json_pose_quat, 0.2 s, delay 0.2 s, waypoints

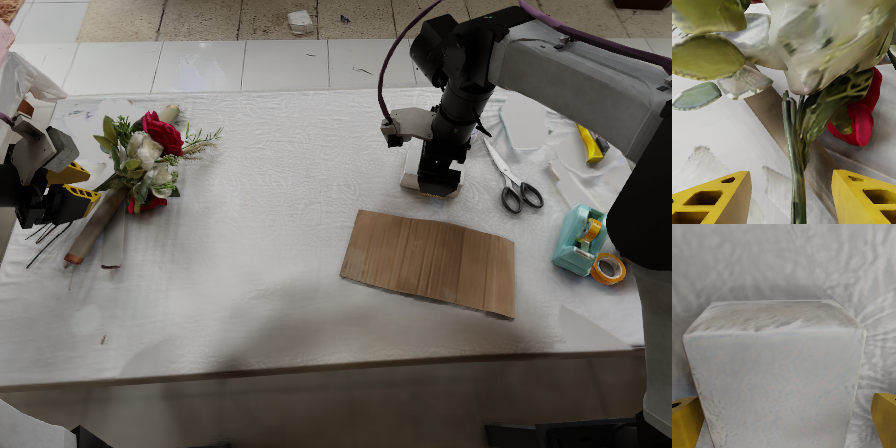R 433 -126 30, 1 0 -100, 96 -29 1, 88. L 401 428 48, 40 -58 -71, -84 -54 -3, 42. Camera 71 76 556, 44 -5 -90, -6 -100 3
{"right": {"position": [0.433, -0.126, 0.030], "rotation": [0.004, 0.803, 0.596, 0.004], "gripper": 0.088}, "left": {"position": [0.401, 0.428, 0.048], "rotation": [0.172, 0.809, -0.447, 0.342], "gripper": 0.042}}

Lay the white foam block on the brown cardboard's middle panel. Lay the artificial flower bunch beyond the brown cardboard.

{"right": {"position": [0.431, -0.127, 0.026], "rotation": [0.003, 0.803, 0.597, 0.000]}, "left": {"position": [0.397, 0.426, 0.038], "rotation": [0.178, 0.816, -0.437, 0.335]}}
